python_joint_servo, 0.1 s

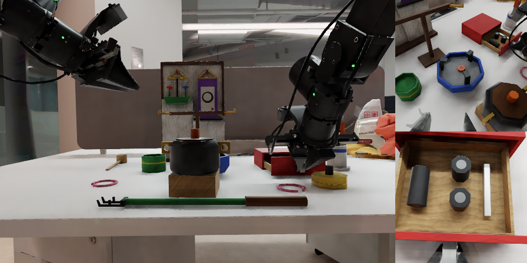R joints 13 115 67 0 8 9, 489 -215 26, 65 1 -76, 1 -100 0, 10. L joints -13 85 52 6 25 15, 407 123 189, 66 -63 -42, -69 -72 0, 28. Camera -32 -14 118, 100 3 -3, 3 -100 -2
right.servo_j([0.218, 2.007, 1.168, 0.004, 0.135, 0.156])
right.gripper.move(0.010)
left.servo_j([-0.229, 1.486, 0.911, 0.106, 0.436, 0.259])
left.gripper.move(0.028)

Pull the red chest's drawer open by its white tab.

right.servo_j([0.220, 2.004, 1.168, -0.008, 0.137, 0.157])
right.gripper.move(0.000)
